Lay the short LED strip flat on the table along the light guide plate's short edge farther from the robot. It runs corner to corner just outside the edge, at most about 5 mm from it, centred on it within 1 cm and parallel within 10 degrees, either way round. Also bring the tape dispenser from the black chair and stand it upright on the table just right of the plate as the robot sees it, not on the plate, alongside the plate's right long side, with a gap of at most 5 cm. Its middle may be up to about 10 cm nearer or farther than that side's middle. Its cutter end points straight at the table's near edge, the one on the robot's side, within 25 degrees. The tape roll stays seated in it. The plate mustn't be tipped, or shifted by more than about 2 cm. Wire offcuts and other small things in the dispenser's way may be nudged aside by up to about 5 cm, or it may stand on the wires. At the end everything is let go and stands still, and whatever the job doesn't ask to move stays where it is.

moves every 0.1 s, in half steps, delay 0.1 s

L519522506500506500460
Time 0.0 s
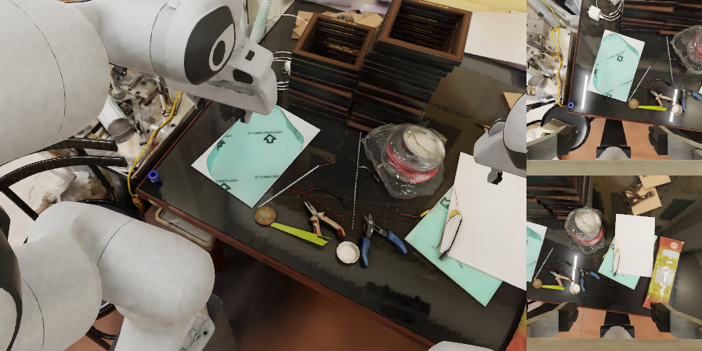C558 R605630323499600502593502463078e564546214 L483635367499600497593500464077e443545262

L540542512500512500460
L560564518498518502462
L553562512496516501484
L556570515494516501505
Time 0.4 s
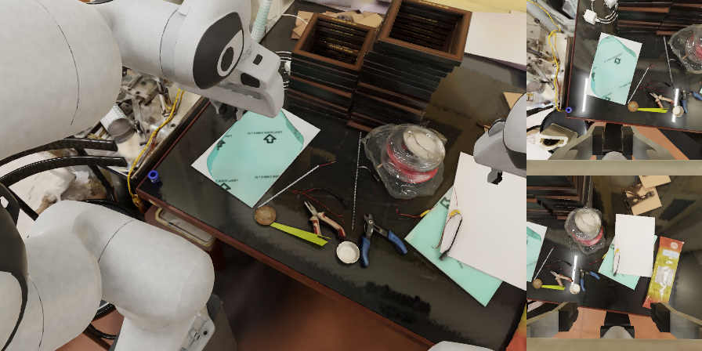C558 R605630323499600502593502463078e564546214 L487638368498600499592501460020e444544266

L562574518494518499500
L569578522496520499500
L558562517494516499500
L561564520494516499500
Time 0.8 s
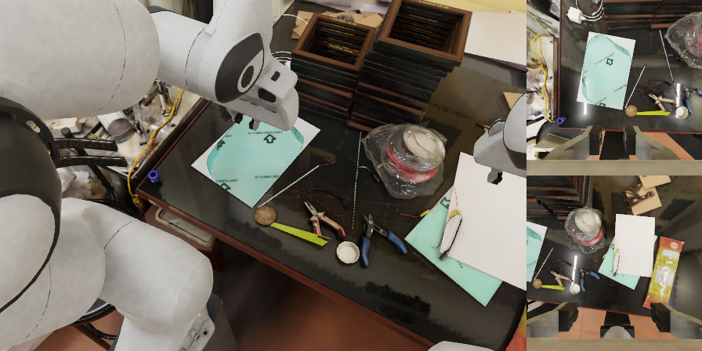C558 R605630323499600502593502463078e564546214 L494647370497600499588502453023e448541276

L565566523494518499500
L572574526494520499500
L559562520494516499500
L561566520494516501500
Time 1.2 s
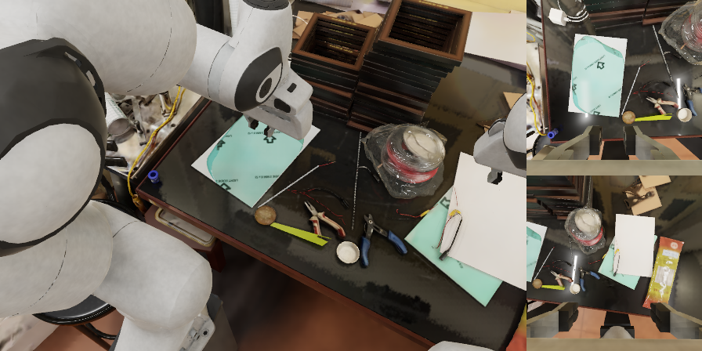C558 R605630323499600502593502463078e564546214 L502655372497600498584502446023e453539286

L565570523494518499500
L573578524496520499500
L559564522496516501500
L559570522496516501500
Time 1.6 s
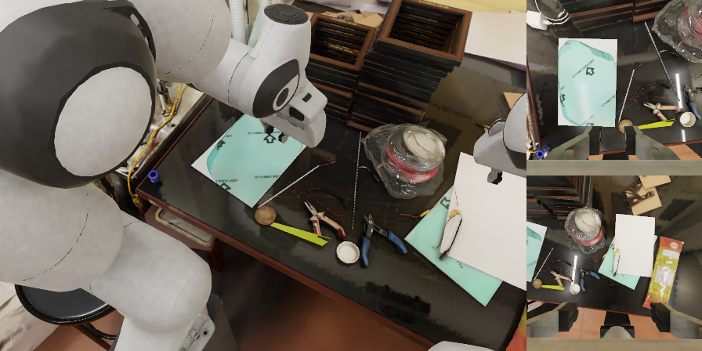C558 R605630323499600502593502463078e564546214 L510663374497600497580501440023e460540297

L562572524496518501500
L568580528498522502500
L555566521498518502500
L559572522496518501500
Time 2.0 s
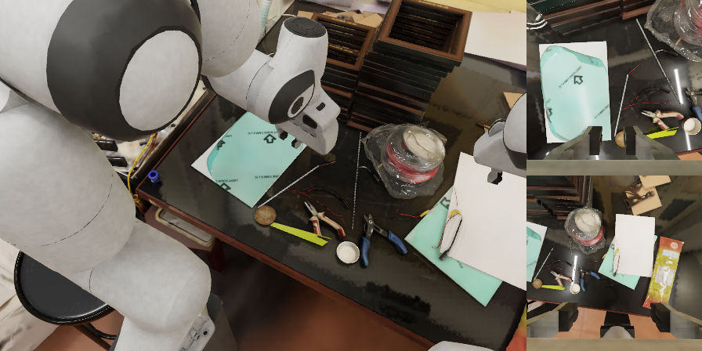C558 R605630323499600502593502463078e564546214 L517670377496600497575501434023e466542308

L561576524498520502500
L568582528498522502500
L555568521498518502500
L555576521498518502500
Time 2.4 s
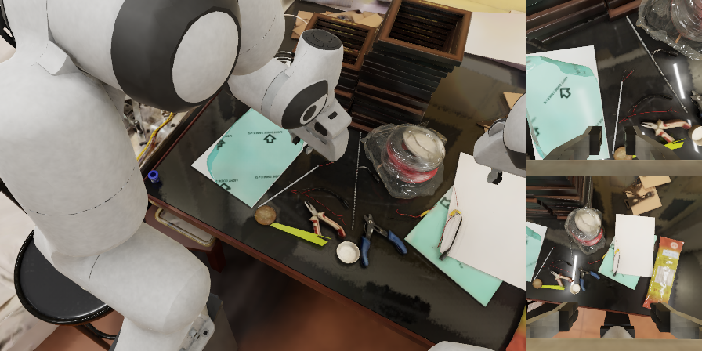C558 R605630323499600502593502463078e564546214 L525679379496600496569500428023e473546317

L553584521498518502500
L555588521498518502500
L546578517498514502500
L534576515498510502500
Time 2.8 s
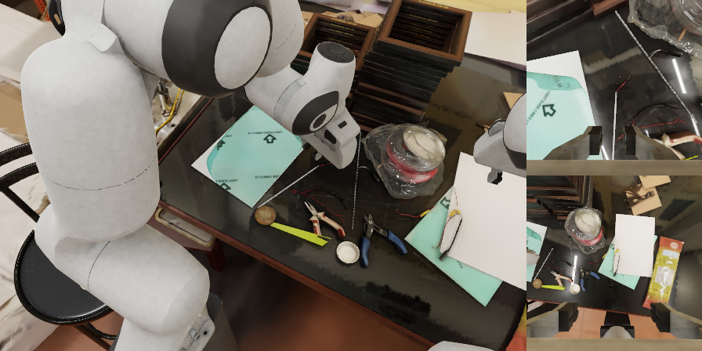C558 R605630323499600502593502463078e564546214 L531687381495600496564500423023e479551326

L522570512500508500500
L514564511
L508558510
L507552507
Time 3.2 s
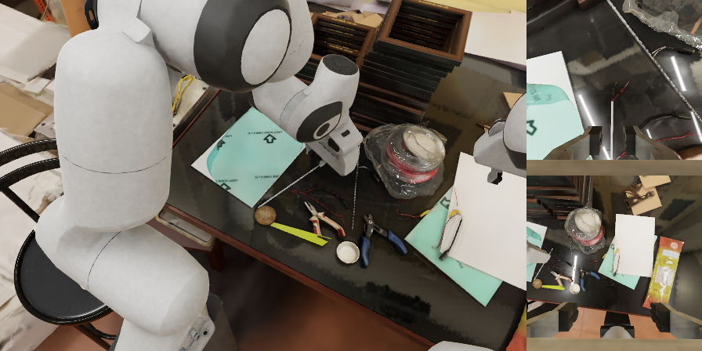C558 R605630323499600502593502463078e564546214 L534695382495600495562499421023e483556332

L507544507
L509540508
L509538508
L507536505
